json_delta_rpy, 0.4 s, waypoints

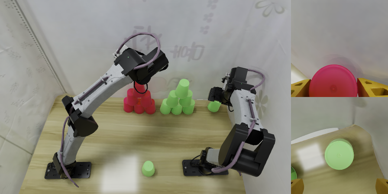R 288 -413 133, 41 -14 -90, -33 -94 0, 73. L 353 15 303, 76 28 -58, 53 -78 32, 44. Camera -155 -40 860, 54 -1 -84, -2 -100 0

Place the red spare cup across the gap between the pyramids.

{"right": {"position": {"x": 0.2, "y": -0.1, "z": 1.0}, "rotation": {"roll": -0.5, "pitch": -0.4, "yaw": -0.4}, "grip": 0.79}, "left": {"position": {"x": -44.9, "y": -113.6, "z": -13.1}, "rotation": {"roll": 12.6, "pitch": 3.1, "yaw": -25.3}, "grip": 0.45}}
